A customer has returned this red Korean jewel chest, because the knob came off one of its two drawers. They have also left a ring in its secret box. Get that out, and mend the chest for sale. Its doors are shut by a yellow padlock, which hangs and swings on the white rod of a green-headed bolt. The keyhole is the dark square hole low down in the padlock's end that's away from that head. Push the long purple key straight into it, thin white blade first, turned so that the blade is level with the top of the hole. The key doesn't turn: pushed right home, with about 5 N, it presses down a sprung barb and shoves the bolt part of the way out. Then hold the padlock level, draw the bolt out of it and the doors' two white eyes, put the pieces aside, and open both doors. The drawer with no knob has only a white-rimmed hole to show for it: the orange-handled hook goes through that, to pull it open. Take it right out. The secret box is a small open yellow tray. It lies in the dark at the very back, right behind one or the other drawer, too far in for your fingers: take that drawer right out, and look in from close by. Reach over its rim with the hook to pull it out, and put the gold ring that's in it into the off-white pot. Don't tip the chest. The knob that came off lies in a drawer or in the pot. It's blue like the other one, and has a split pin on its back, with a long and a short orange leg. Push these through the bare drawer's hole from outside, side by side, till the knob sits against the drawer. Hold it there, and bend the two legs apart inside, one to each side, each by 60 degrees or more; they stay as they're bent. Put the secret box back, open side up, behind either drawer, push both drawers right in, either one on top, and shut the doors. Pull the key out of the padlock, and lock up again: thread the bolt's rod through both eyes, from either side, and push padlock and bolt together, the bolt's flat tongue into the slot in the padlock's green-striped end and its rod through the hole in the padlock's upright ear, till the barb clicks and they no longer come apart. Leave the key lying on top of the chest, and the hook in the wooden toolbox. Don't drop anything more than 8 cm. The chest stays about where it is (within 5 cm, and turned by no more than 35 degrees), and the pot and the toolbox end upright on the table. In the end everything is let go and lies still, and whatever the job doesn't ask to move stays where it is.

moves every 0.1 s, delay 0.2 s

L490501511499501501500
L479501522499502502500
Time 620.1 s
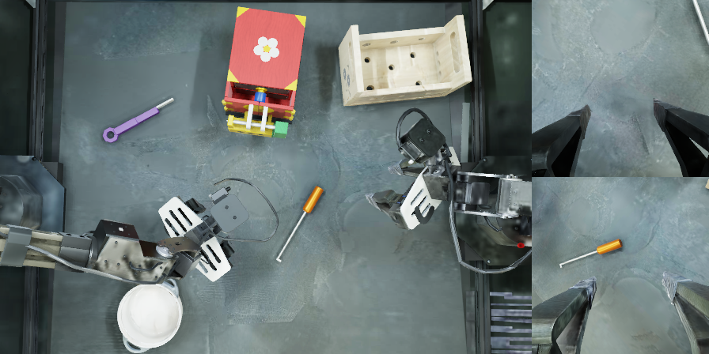C586 R541695260439578514565539565061 L475722239529594519562497422060

L476499529498502502500
L475497532497501501500
L474497532497501501500
L474497530497500501500
L474498530498500501500
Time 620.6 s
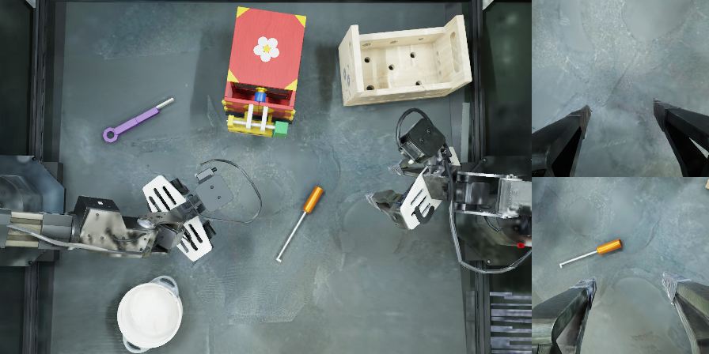C586 R541695260439578514565539565061 L465724248524596517557500418060

L473498531498501502500
L474498530497501501500
L474499531497500501481
L474499531497500501481
L474500529498500502489
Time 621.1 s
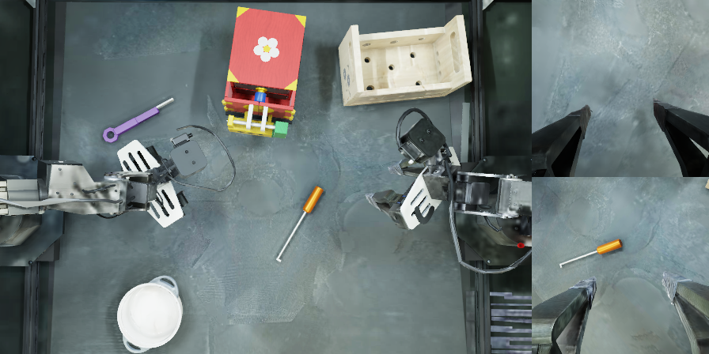C586 R541695260439578514565539565061 L453724261520597513553500415056

L473500530498500502500
L474500530498500502500
L475500528498500501500
L483500519
L486499515498499500500
